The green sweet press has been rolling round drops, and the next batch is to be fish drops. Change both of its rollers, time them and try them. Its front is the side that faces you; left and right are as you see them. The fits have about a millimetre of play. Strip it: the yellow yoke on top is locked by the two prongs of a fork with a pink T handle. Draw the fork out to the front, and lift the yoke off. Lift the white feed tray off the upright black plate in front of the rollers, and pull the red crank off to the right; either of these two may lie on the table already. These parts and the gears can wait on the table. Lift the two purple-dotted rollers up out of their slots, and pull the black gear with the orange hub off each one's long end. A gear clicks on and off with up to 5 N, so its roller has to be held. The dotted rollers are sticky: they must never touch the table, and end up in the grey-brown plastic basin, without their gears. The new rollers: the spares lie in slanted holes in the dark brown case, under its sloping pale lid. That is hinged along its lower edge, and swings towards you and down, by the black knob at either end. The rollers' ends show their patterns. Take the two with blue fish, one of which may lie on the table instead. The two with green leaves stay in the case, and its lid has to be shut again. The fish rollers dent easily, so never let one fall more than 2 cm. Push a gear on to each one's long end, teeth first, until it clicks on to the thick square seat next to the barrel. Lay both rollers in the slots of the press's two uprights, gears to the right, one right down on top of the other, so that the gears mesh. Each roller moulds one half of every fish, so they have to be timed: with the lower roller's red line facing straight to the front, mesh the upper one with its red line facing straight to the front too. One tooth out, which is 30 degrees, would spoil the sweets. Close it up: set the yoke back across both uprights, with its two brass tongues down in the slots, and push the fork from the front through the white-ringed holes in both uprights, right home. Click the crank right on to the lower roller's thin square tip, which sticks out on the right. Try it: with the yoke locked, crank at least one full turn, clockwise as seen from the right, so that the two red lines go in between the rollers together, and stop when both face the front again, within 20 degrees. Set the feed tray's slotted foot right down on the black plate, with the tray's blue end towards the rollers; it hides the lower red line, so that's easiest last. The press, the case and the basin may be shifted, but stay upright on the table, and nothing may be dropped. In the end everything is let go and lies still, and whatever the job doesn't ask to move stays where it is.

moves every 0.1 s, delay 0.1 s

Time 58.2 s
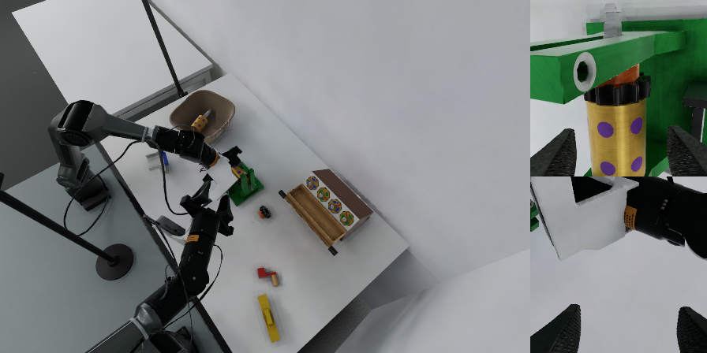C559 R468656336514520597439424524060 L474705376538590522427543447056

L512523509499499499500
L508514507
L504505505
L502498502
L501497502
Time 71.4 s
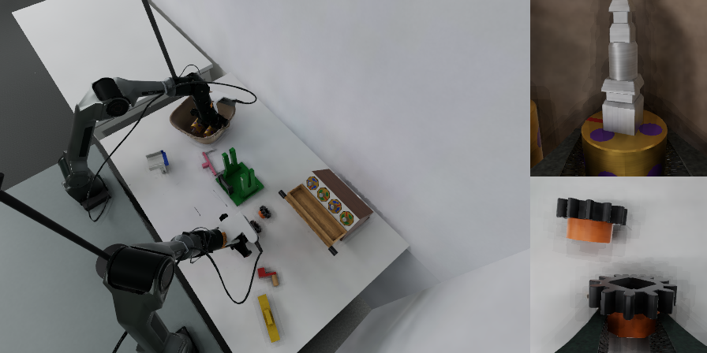C559 R486722334560569540553502415027 L448721433504600501590496457050

R496503499498493497490 L493494504504503503500
R497503499498494497490 L495496502502502502500
R497503499498494497490 L497498501
R497502499498494497520 L498484499505501499500
R497502499498496498520 L498468499510500496500
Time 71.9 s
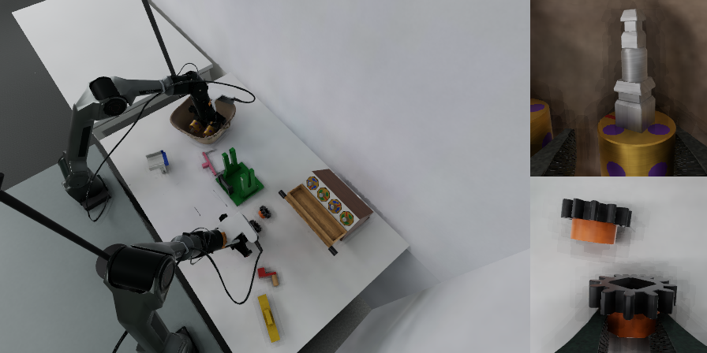C559 R486722334560568542556502417030 L446718435503600505589500455056

R498502498498497499514 L500454501514499494500
R500502496 L504448503516499491500
R500502496 L511454503516499491500
R500502496 L516462503515499491500
R492492490 L527476502512499492500
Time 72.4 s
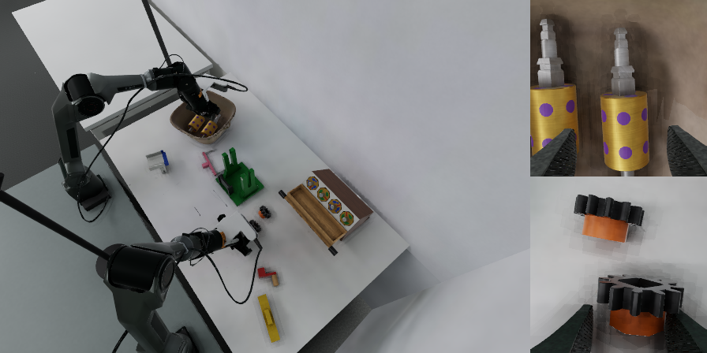C559 R485722335560567544559500419046 L446699435511596524589501454056

R483482484 L535485502510500492500
R483470484505502503500 L552487495510501490500
R487459490512504505500 L565489488511502488500
R505451501521507507500 L571485473512504486500
R519450506526509508500 L572479462512505485500
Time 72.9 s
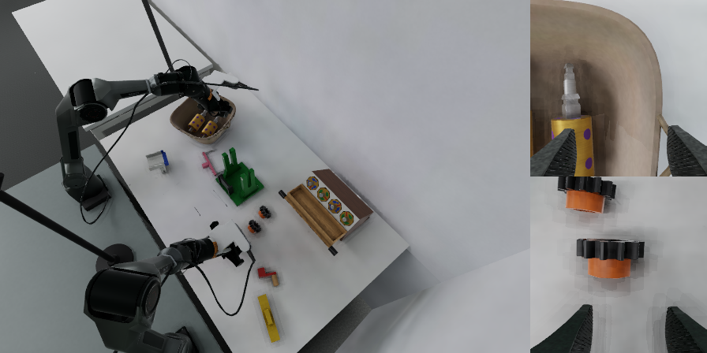C559 R480715326557570543554508416046 L463694429521591535588498453056

R538450512527510507500 L565472451511506483500
R551449516526509505500 L559467445510506483500
R558450520521505501500 L549465439509507483500
R562449523517502498500 L543464434509507483500
R562452522511499495484 L533467430508508484500
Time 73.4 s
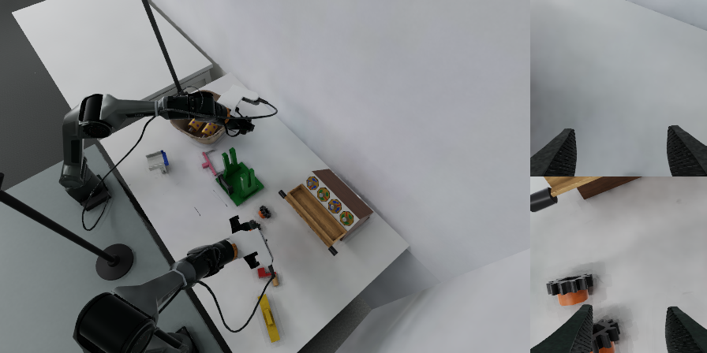C559 R498703326557563553539536415046 L482685404539582542583489445056

R563457520506498494484 L528466426507509484500
R561461517501496493491 L520470423506509485500
R561462515498495492500 L515475421506510487500
R559460514494495490500 L508487421506510489500
R558457513491495488500 L503498422506510492500
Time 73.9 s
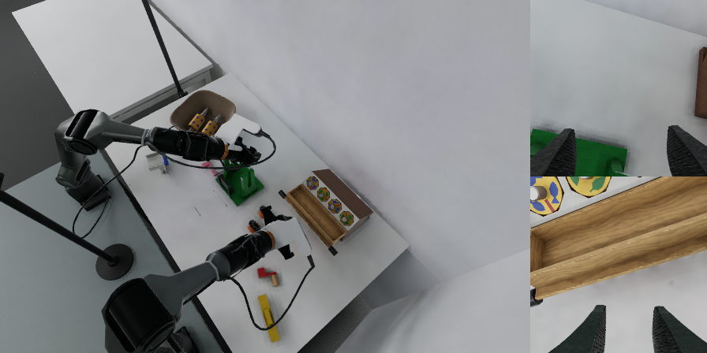C559 R520698330554566552543532415031 L487679371554574540573482435056

R552452512490497486500 L498512426507509495500
R548448511489499484500 L495522429508509497500
R534452509495500486500 L492538437509508500500
R520458508500500489500 L489549442511508502500
R510464509505500492500 L487556451512507503500
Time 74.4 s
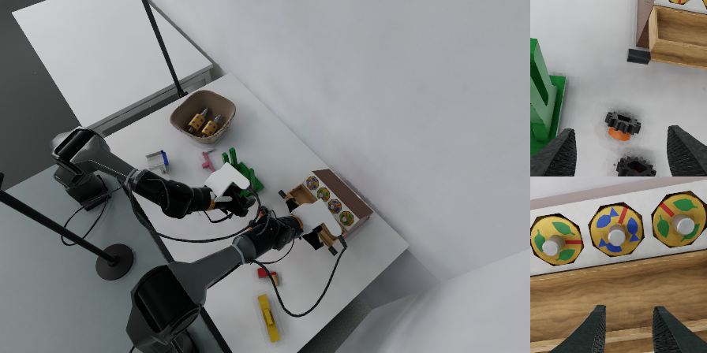C559 R534693330558571541547512413031 L482690340559571537564485425056

R508465510506499492500 L486558457513507504500
R508464511507499492500 L488550468511506503500
R507463512507499492500 L490541477510505502500
R505467510506499493500 L496522490508502500500
R503475507505499495500 L502507498506501498500
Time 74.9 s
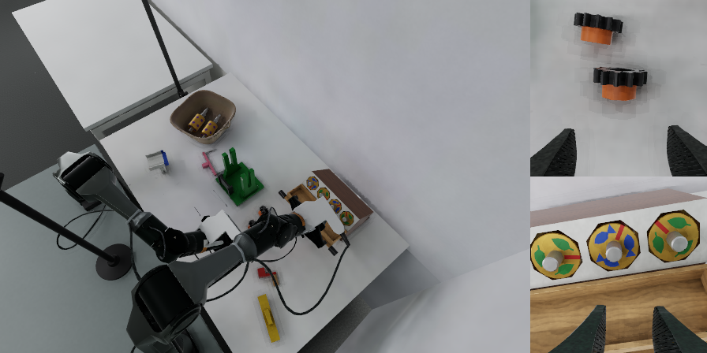C559 R536688331561568542547512412031 L475712326557572539559498419056

R501485504503499497500 L504497503505501497500
R500493503 L505494504505501497500
R500497503 L505494504505501497500
R500498502 L505494504504500497500
L504495503504500498500
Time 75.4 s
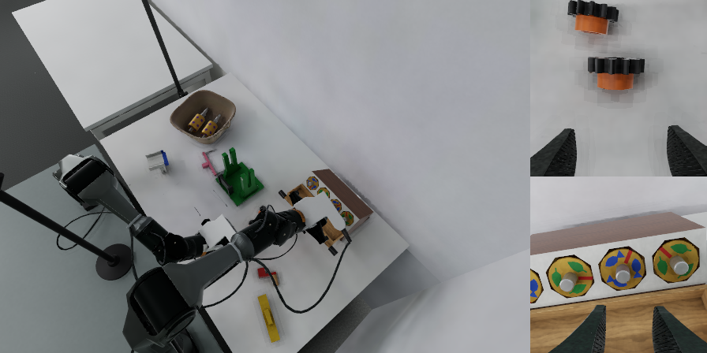C559 R536685332562565544548513413031 L475712326558571540558499418056

L502497503
L501498502
L500498501
hold
hold
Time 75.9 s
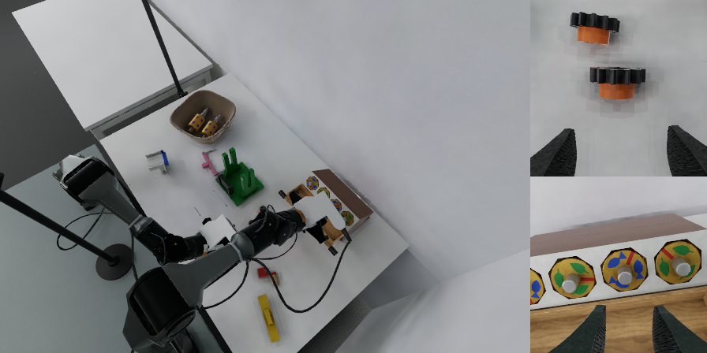C559 R536684333562565544548513413031 L476711327559569542558500419056

hold
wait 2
R506506504 L507508507500503500500
R511511508 L515516514500505501500
R515516511 L519522516499506501500
R517522511 L521526519499504501500
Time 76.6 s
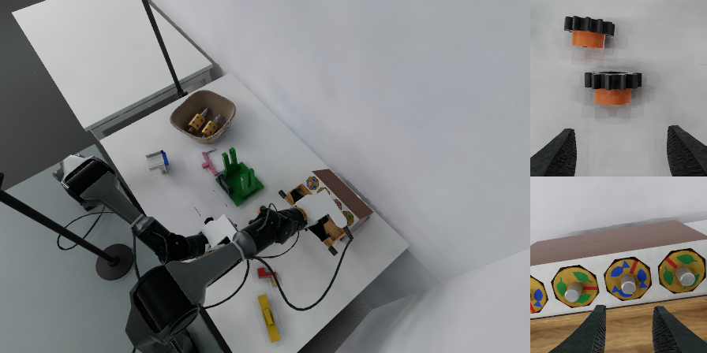C559 R539685335562564545549514414031 L479714329561569540556499417056

R518522511499500500500 L519525516500503501500
R518521510 L518523513
R518519510 L513513507
R519519509 L509505502
R514513504 L506499500
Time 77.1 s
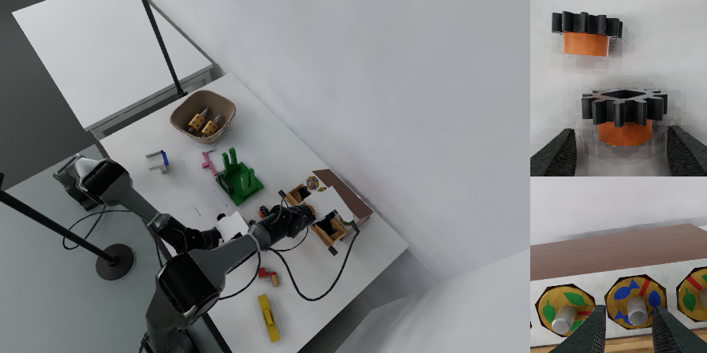C559 R545693341562564545550513414031 L484722334560569540554501416056

R508507500 L504499499
R505503497 L503499499
R504501496 L503499500
R503501496 L503499500
R503501496 L502499501
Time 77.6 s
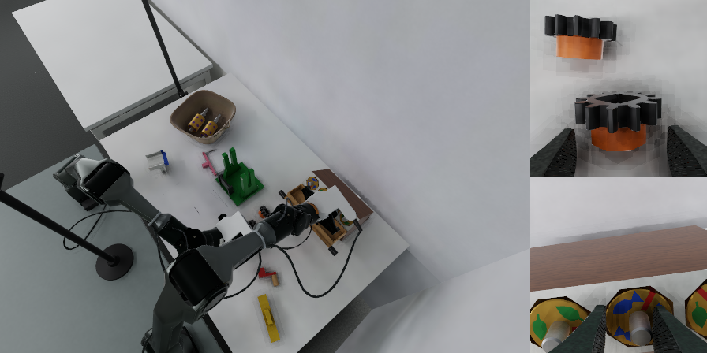C559 R546695342562564545550513414031 L485722333561569539554501416056

R503502496
R502501498
R501501499500500500475
R500500500500500500475
R500500500500500500488
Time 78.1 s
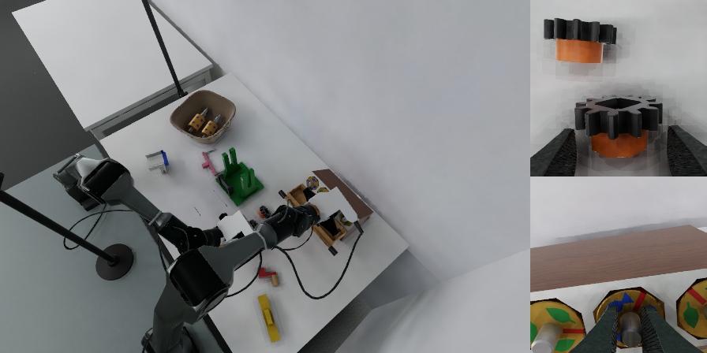C559 R547695341562564545549513414012 L485722334561569539553501415056

R499500500500500500495
R499500500500500500495
R499500501500500500495
R492490495
R484481489501500499490
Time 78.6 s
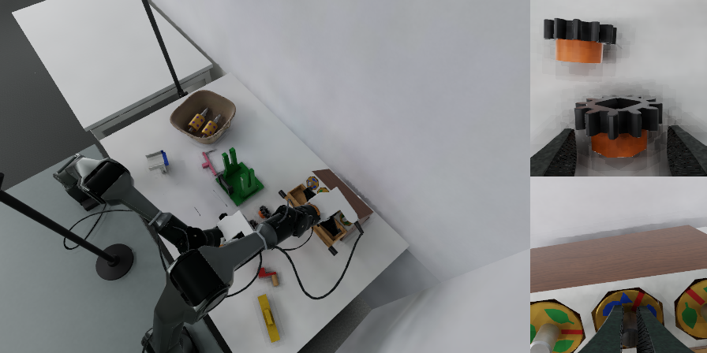C559 R547695340562564545548513413012 L485722334561569539553501415056

R477474483
R473470480
R471470480
R471470480
R471471480
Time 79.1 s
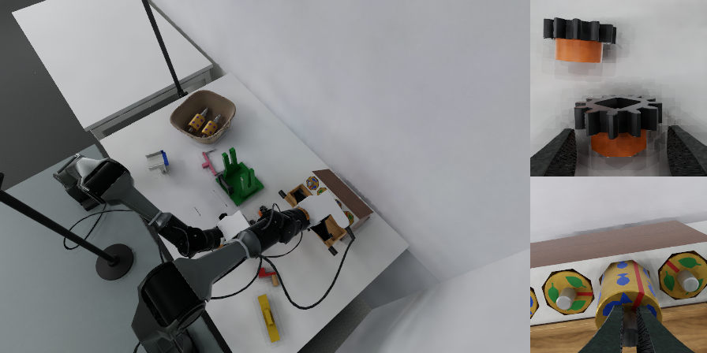C559 R537684333563563545548513413012 L485722334561569539553500415056

R472472480
R473474481499498500490
R474476482499497501490
R480476484498494500490
R486475484497491499490
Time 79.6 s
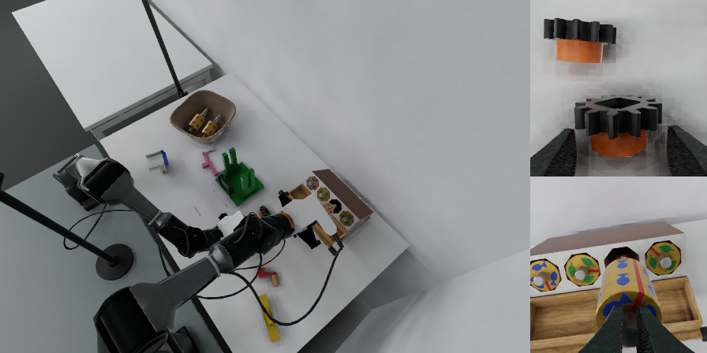C559 R528672326563562546549513414012 L485722334561569539553500415056

R491475483497489498490
R493474483498488497490
R495471485500486495490
R495469486501485494490
R495470487502484492490
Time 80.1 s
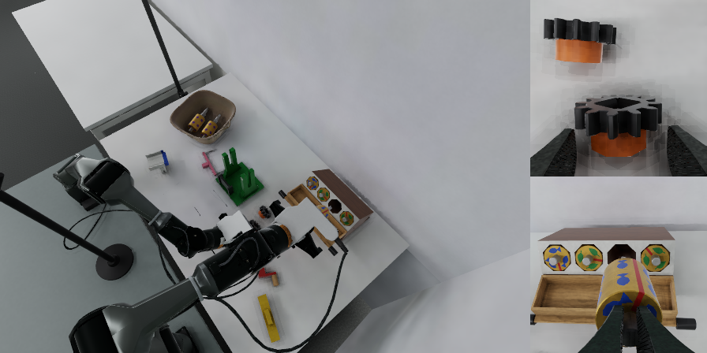C559 R524661317557561554564507424012 L485722334561569539553500415056

R494471488503484491490
R494472488504483490490
R493473489505483489490
R492475491506483489490
R492478494507484489490
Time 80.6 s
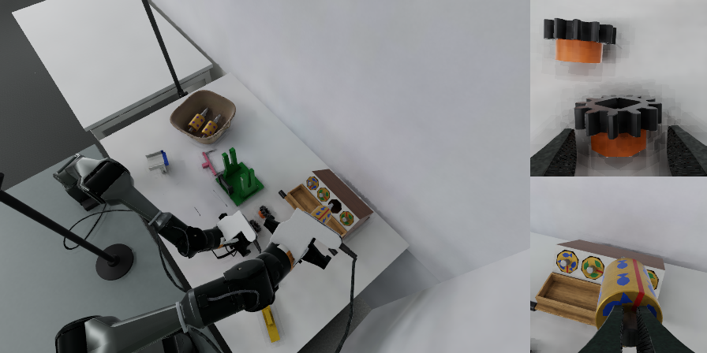C559 R523649310555552565578496438012 L485722334561569539553500415056

R493488500507489494490
R493497506506493500490
R494503509506495505490
R495505510505496507490
R495505510506496507490
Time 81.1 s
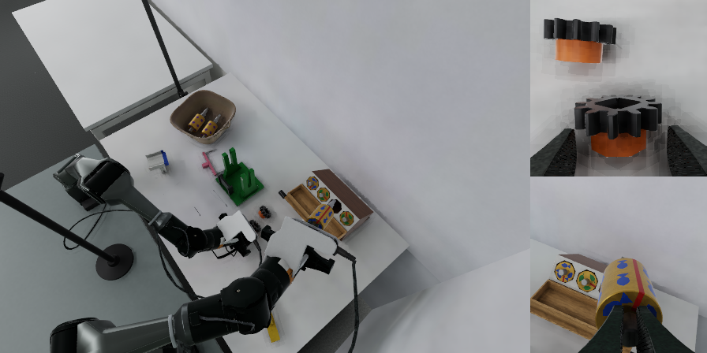C559 R522644307555544571582486445012 L485722334561569539553500415056

R495505510506496507490
R497504509505497506490
R499504506503498504490
R500504504502499503490
R499502502
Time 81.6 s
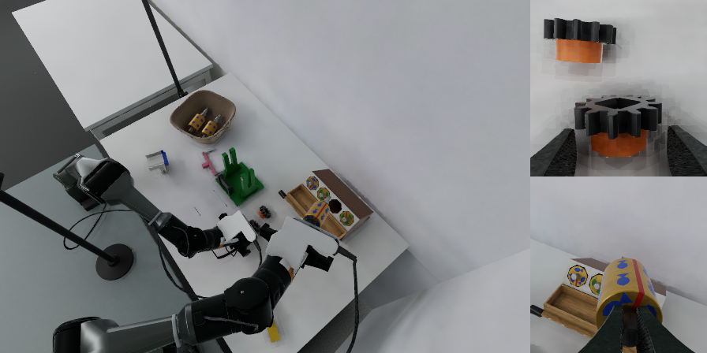C559 R521644309551543574584492447012 L485722334561569539553500415056

hold
hold
hold
hold
L500500500500500500462
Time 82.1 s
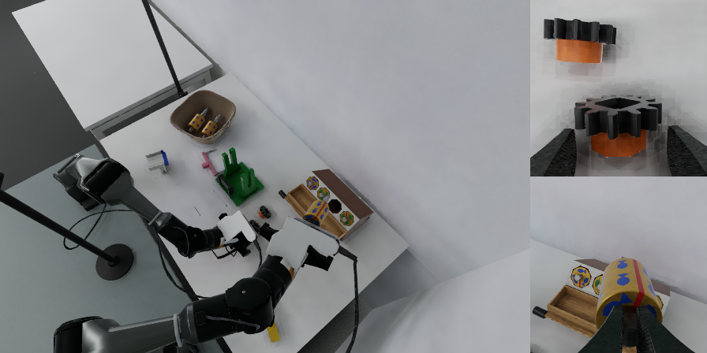C559 R521645309550543575585493447012 L485722334561569538553500415056

L500500500500500500462
L500500500500500500476
L500500500500500500492
L500500500500500500492
L499500500500500500492
L500485500
L499470500
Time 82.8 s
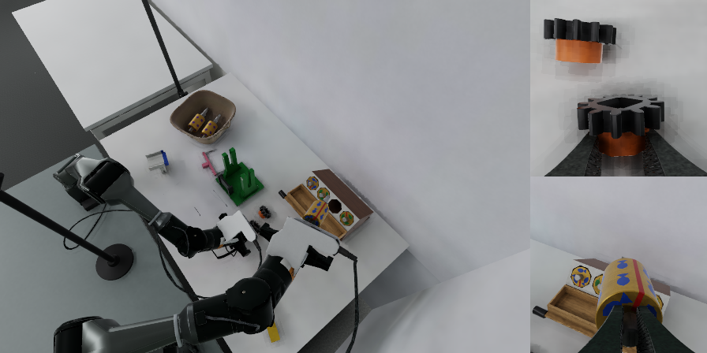C559 R521645309550543575585493447012 L485722334561569538553500415027

L503458504502509501490
L506452509505517501490
L509455516509528500490
L511462519512536500490
L509467521515540498490
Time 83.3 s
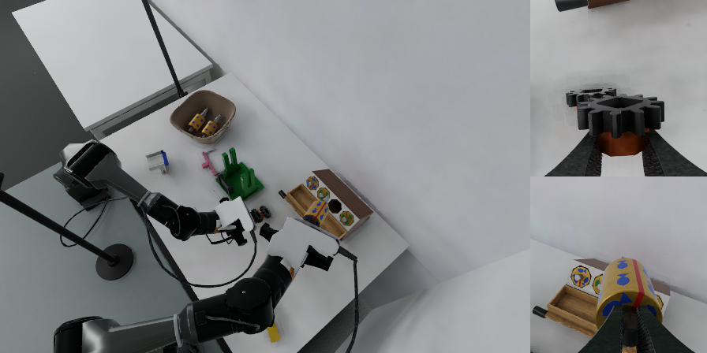C559 R521645309550543575585493447012 L487704337567568530536505407027

L507466521517543495490
R487500510502498504490 L501466522519542492490
R473500519503495508490 L496466522519541490490
R454500532505491514490 L489468522519539489490
R439499542507488517490 L484469523519538487490
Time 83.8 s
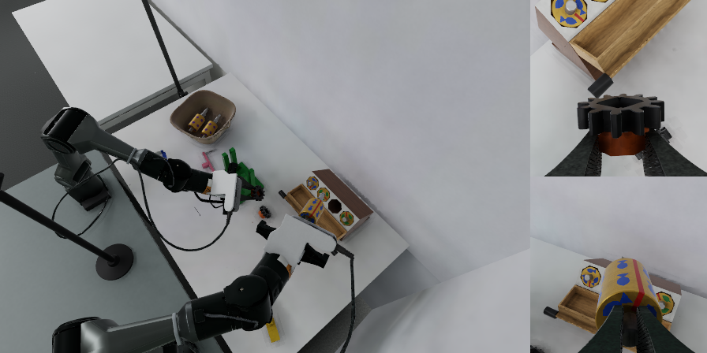C559 R515645314544545578587501450012 L488687353583556503480533408027

R432499546507487521490 L478472524519534486490
R430499547506487522490 L473473525519532483490
R430499546505488524490 L469473527516526480490
R431500545504488525490 L467472529513523478490
R433500544503489525490 L464469533512516475490
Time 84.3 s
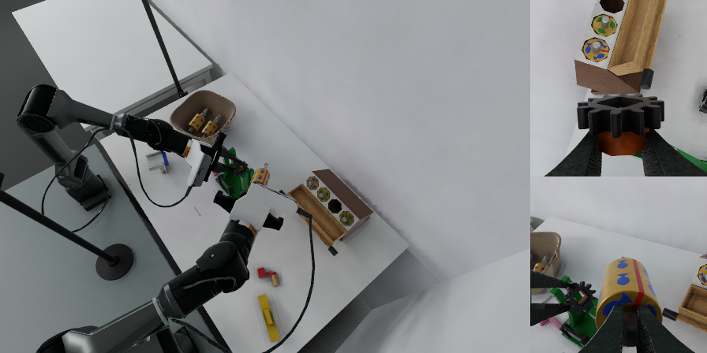C559 R487645334514546588589532468012 L476676369589542483457568440027

R434499544502490525490 L463467536511512472490
R447499538501492521490 L469470532507506474490
R459497533501495517490 L477472528502501476490
R480495521502499509490 L490479516495499483490
R493493512502501504490 L499484506491499488490
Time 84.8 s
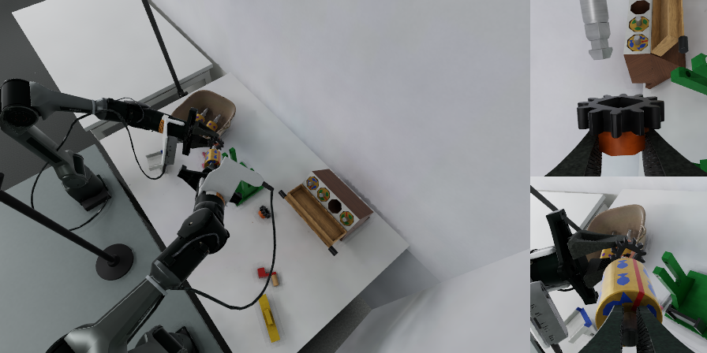C559 R465647347491547588580556479012 L463668383595524480470588463027

R501493506503502500490 L504488501488500492490
R503492505503502499490 L506490500487500493490
R503493505502502499490 L506490500487500493490
R502494504 L506491499487500493490
R502495503 L506493500488499494490
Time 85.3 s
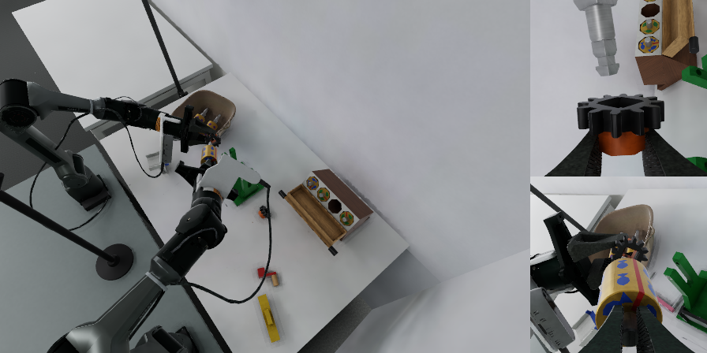C559 R464646349490545589579558479012 L462666383596518479475589462027

R502497501 L505495501491499496490
R502499501 L503495501494499497490
L501496500496500498490
L501496499
hold
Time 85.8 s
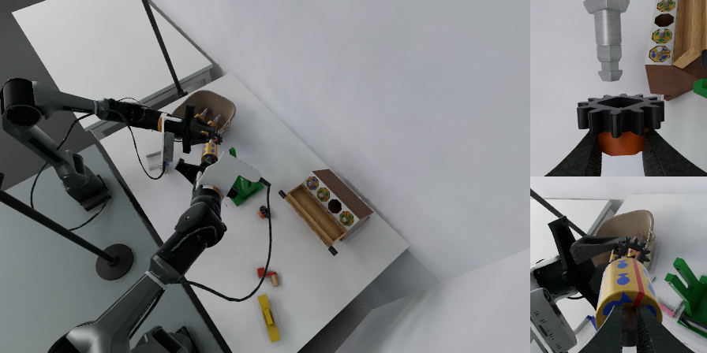C559 R465645350491545589579558478012 L463665383597514479478586455027

hold
hold
L497497497501499500490
L494494495
L495491491
L497489486
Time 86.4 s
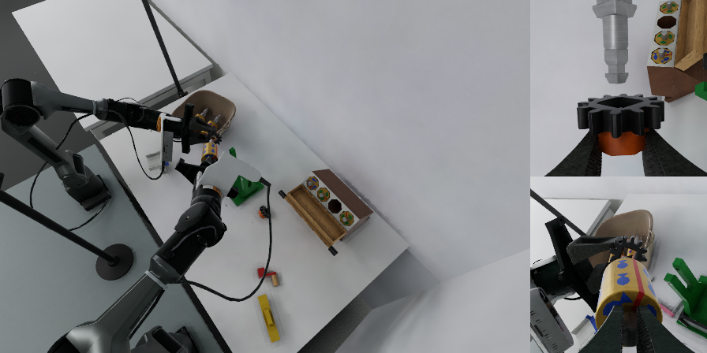C559 R465645350491545589579558478012 L462664383597513479478586454027

L500488480
L501488478
L501488478
L501487480
L502486481
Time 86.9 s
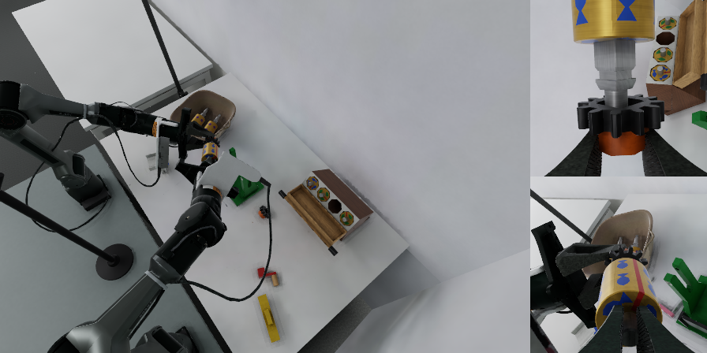C559 R465645350492545589579558478012 L462660374597514479478585453027

L502485481
L502485478
L502484478503500499490
L501487484504499496490
L500487485504500492490
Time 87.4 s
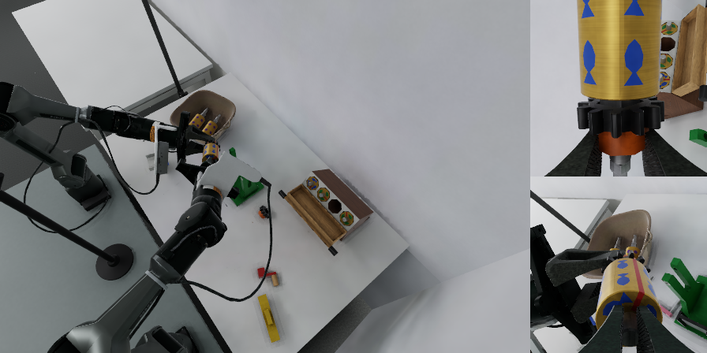C559 R465646350492545589579557478012 L463657370598516484478584450027

L500488486504504497490
L499491488503508505490
L499491488502508504490
L498491489503506500490
L497495495503503496490
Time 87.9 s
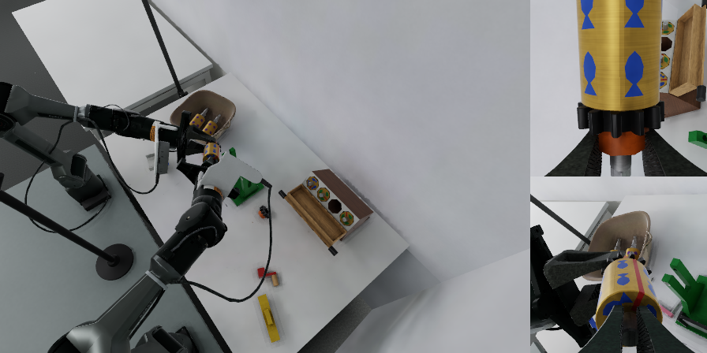C559 R466645350492545589578559477012 L464656369597518483475584452027

L497498501503502494490
L497498501503502495490
L498498499503502497490
L499499498503502498490
L499499498503502499490
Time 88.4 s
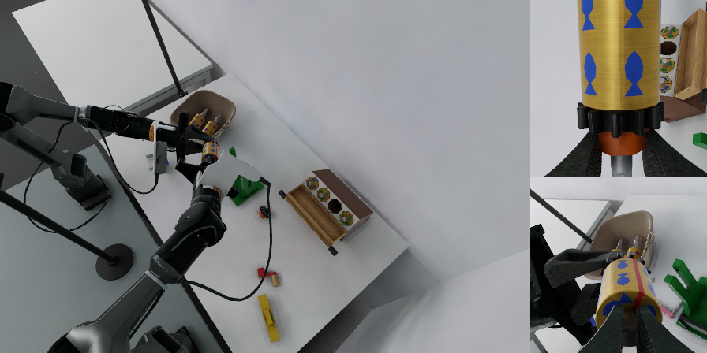C559 R465645350492545589579557479012 L463656369597514481478585453027

L500499498502502499490
L500499498
L500499498
L500499498
L500499498
